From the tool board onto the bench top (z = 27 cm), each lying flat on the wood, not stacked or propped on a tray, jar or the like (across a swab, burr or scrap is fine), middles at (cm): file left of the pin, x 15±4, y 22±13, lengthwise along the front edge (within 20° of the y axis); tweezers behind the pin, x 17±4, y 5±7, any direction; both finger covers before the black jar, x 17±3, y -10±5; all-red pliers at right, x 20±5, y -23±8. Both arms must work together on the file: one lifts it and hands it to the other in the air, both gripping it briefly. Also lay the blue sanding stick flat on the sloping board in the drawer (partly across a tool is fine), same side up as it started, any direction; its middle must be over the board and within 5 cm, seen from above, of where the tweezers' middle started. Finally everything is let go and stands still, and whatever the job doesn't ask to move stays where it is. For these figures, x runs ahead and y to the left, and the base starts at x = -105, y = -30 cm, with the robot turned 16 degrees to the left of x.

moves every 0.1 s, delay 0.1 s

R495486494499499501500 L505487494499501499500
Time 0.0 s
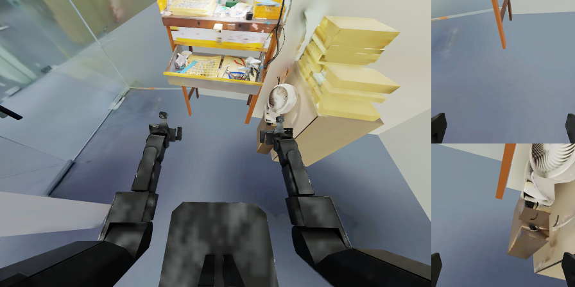C558 R575629349510552585599484498099e579606231 L440626354495551586599516496099e429606236

R492471490498498501500 L510475488498502498500
R486450487501497502500 L516455484500504498500
R483443484501497502500 L518451480499504498500
R482440482501496502500 L518447479499504498500
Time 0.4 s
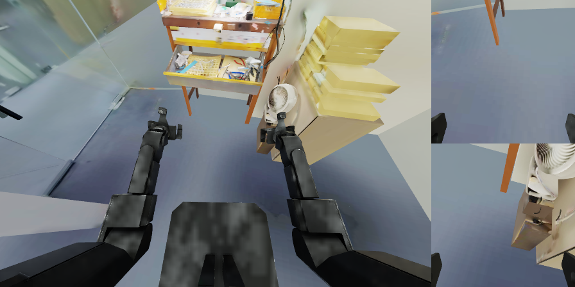C558 R571621345508558581599486500099e579606230 L444617350500556583599513492099e429606235

R481440482501496503500 L518447480499504498500
R481440482502496502500 L518446480500504498500
R479440483502496503500 L520446481500504497500
R478440483501496503500 L521443483501505497500
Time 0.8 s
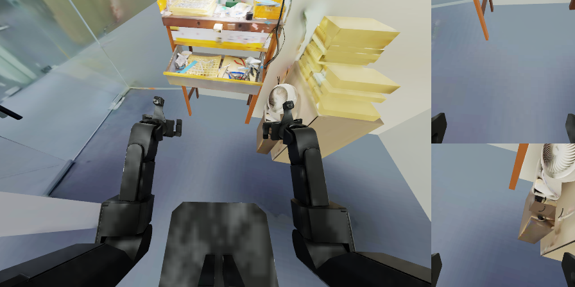C558 R565603336502563578599490505099e578607230 L450600341505562578599509486099e429606236

R478437485502496503500 L521441484502505497500
R476436485503496503500 L522443483501504497500
R476439483503496503500 L523445482501504496500
R476440483503495504500 L525444483502505495500e412444557
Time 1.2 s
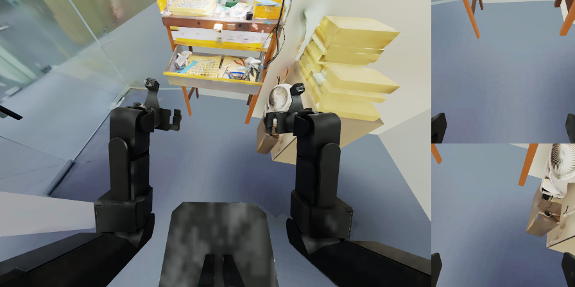C558 R558584330497567574600495508099e580604239 L456581333511565575598506481099e426602245

R477442483502495503500e666342614 L523446482501505496500e357380587
R493456479499494491500e654308618 L506460480499507509500e361352589
R495466473495496494500e600305606 L505466478498505507500e412355579
R503485472492499495500e563346572 L505483481497504505500e458406547
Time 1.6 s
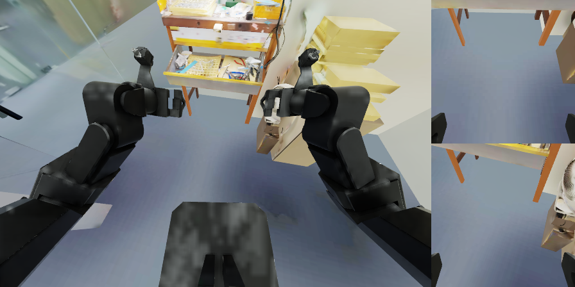C558 R546563329487560579599503514099e606580263 L465564329520563575597497477099e399577268

R519497476492503494500e544384542 L499493487498503505500e482452519
R527501484495504492500e530424516 L497501494
R513500491499500494500 L501504496
R497505493 L502502497
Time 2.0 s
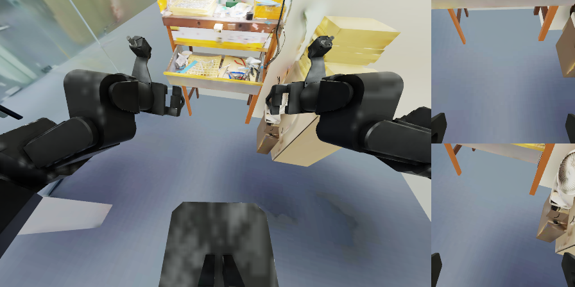C558 R550559325491565576599500512099e621546279 L465560326519565574597500475099e390556279

R496503495 L502503497
R497502496 L502503497
R497501496 L501502497
R497501496 L501502498
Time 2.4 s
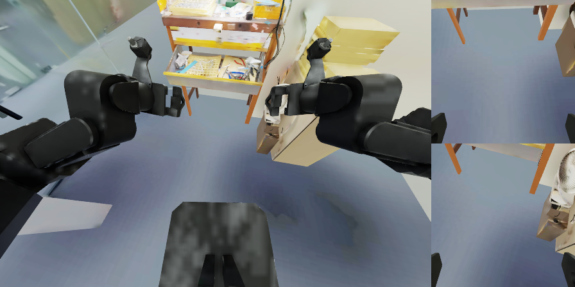C558 R550560324491565575599500512099e620546279 L465560326519565573597500475099e390556279

R497501496
R498501498
hold
hold
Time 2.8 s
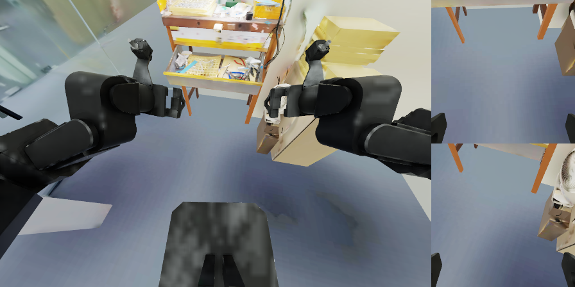C558 R549560323490566575599500513099e620546279 L465560325519565573597500474099e390557279

hold
B504502499
B509504498
B514505497
B517507496
B519508496
B519508496
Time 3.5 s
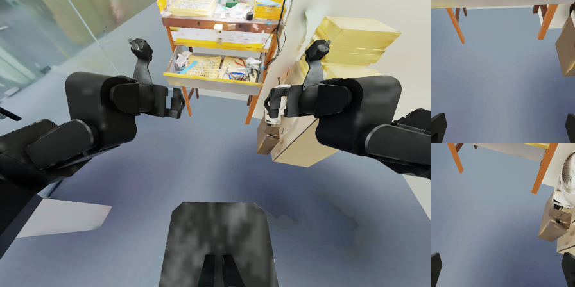C559 R549561322489566575599500514099e620546278 L465561324519566573597500475099e390557277

B519508495
B519508495
B519508495
B519508495
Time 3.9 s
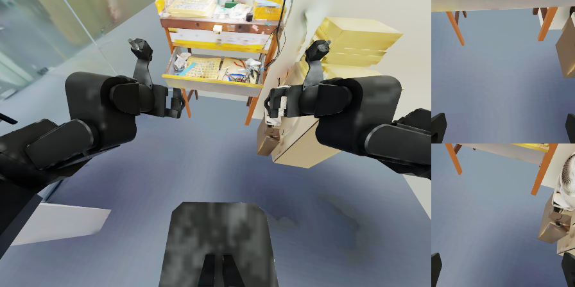C559 R547560325488566575599500516099e620546282 L464560325518566573597500477099e390556276

B520508496
B520508496
B520508496
B519508496
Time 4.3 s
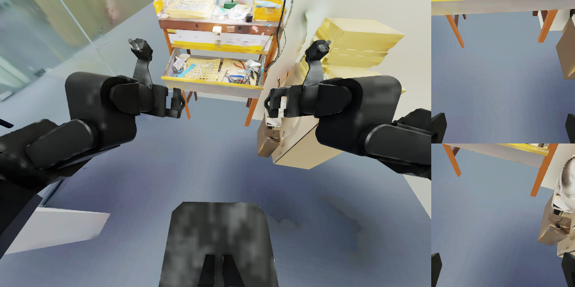C558 R548561325489566575599500514099e620547281 L464561327519566573597500475099e389558280

B519508495
B519508495
B519508495
B519508495
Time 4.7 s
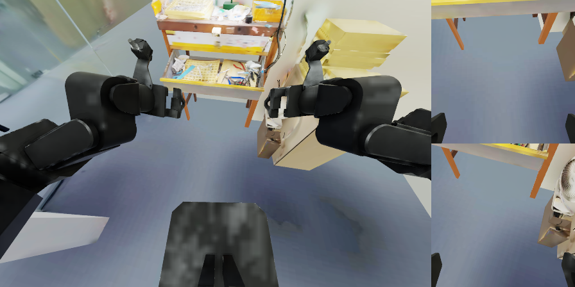C559 R549562325489566575599500514099e621548282 L465562327519566573597500475099e391558280

B519508496
B519508496
B519508496
B519509495
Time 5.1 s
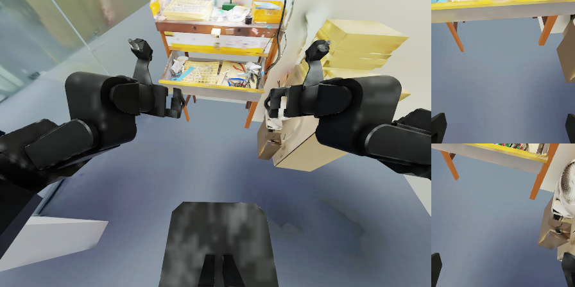C559 R546557321489566575599500514099e618542277 L462557323519566573597500475099e387553276

B520509495
B520509495
B520508495
B520508496
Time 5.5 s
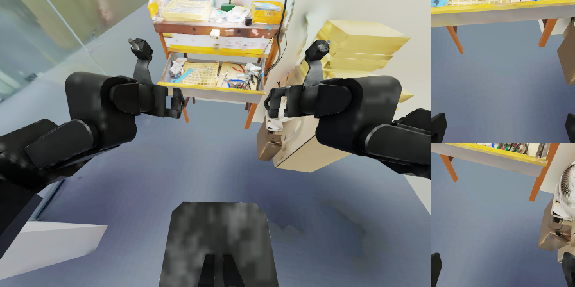C559 R548560323491566575599500512099e619546278 L465560326520566573596500473099e389556280

B519508496
B519508495
B519508495
B519508495
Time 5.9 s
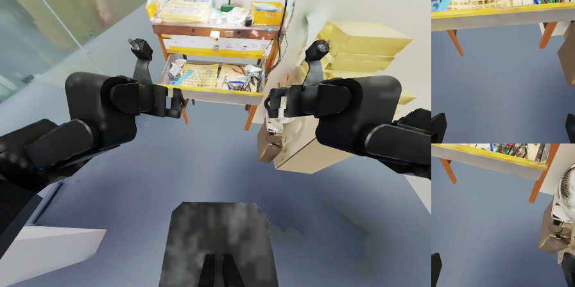C559 R549560323489566575599500515099e621545279 L466560324519566573597500475099e391556277

B519508496
B519508496
B519508496
B519508495
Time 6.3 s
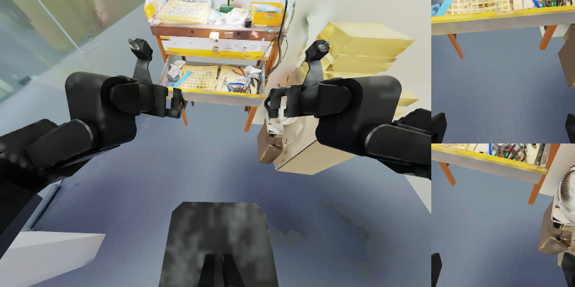C559 R549560323489566575599500515099e621545280 L465560325519566573597500475099e391556277

B519508495
B519509495
B519509495
B519509496
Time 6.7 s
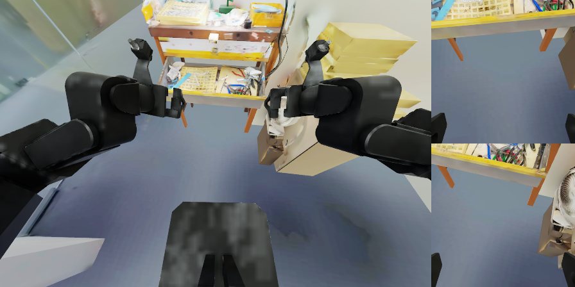C559 R552564326489566575599500515099e624549282 L468564326518566573597500476099e394560279

B520508496
B520508496
B520508495
B519508495
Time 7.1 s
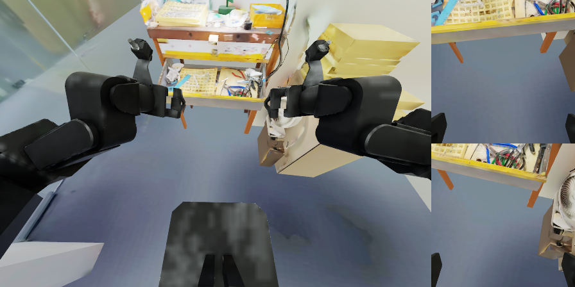C559 R547561323489566575599500514099e619546279 L464561325519566573597500475099e389557278

B519508495
B519508495
B519508496
B519508496
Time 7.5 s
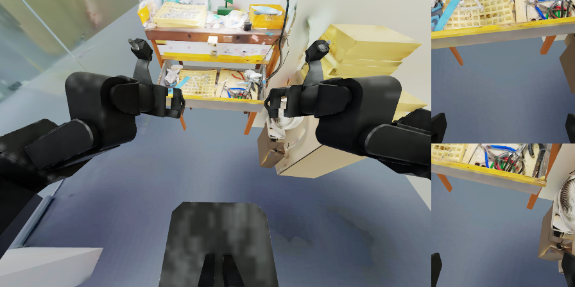C559 R550562323490566575599500514099e622547279 L466562325519566573597500475099e391558278

B519509496
B519509495
B519509495
B519508495
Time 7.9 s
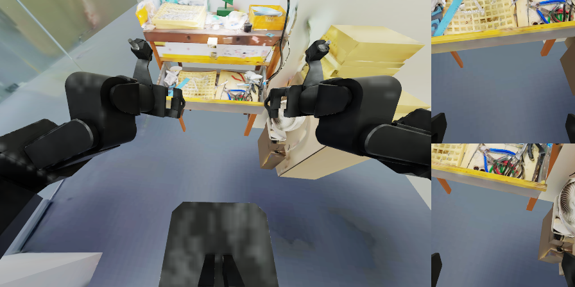C558 R545561326489566575599500515099e618547283 L462561327518566573597500476099e388557279

B519508495
B519508496
B519508495
B519508495
